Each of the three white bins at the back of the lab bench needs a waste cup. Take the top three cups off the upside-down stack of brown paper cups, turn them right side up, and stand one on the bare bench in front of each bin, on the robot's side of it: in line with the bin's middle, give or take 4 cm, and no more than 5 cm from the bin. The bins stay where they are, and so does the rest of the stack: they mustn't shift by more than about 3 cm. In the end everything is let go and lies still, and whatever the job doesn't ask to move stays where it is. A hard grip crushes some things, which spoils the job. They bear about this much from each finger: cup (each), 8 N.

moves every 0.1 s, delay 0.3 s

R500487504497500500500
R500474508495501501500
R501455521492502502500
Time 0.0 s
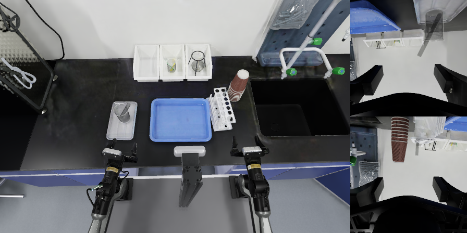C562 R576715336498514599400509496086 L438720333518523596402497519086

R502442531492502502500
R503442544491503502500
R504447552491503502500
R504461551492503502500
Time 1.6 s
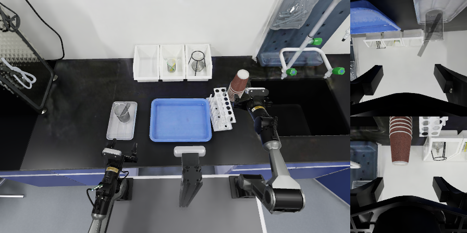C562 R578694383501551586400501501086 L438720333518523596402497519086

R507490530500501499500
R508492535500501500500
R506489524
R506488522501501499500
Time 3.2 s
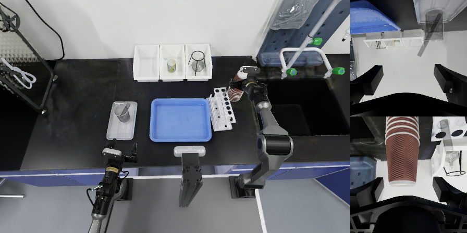C562 R582709412503564576400499505086 L438720333518523596402497519086

R503470500506500499500
R502468498506500499500
R502466497507500498500
R502466496507500499500
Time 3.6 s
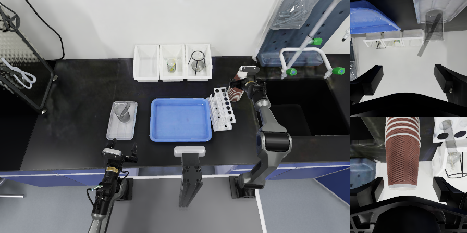C562 R582711414503566575400499505086 L438720333518523596402497519086

R502467496507500499500
R502467496507500499500
R501470497506500499500
R500477498504499499500
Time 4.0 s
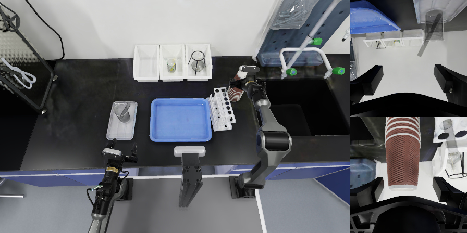C562 R583711414503565576400499505086 L438720333518523596402497519086

R500488498
R500497499
hold
hold
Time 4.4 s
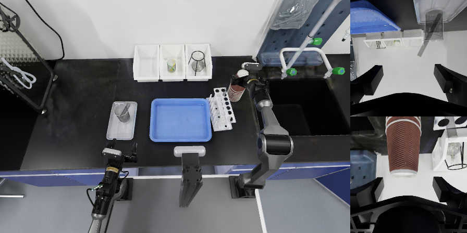C562 R583703414503561579400499505086 L438720333518523596402497519086

hold
R505508509500501500500
R510515518500502500500
R509514517
R506515518
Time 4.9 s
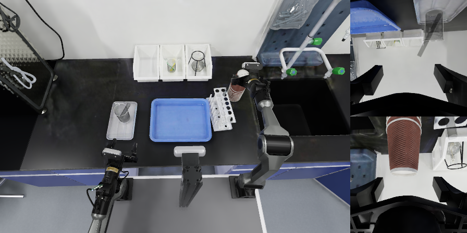C562 R583703414503561579400499505086 L438720333518523596402497519086

R503512519
R502510520
R502509518
R501504512
